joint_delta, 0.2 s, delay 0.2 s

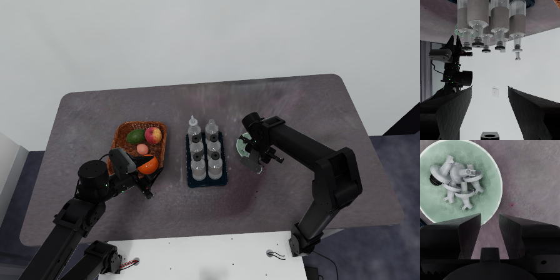R joints 19 97 68 -53 12 -119, 323 -230 83, 16 -11 -98, -66 -75 -2, 23. L joints -19 44 37 -15 29 12, 238 131 250, 57 -74 -34, 79 61 0, 50. Camera -93 -15 920, 51 -3 -86, -9 -100 -1

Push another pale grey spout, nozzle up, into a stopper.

R526593562530507535501 L500500500500500500501
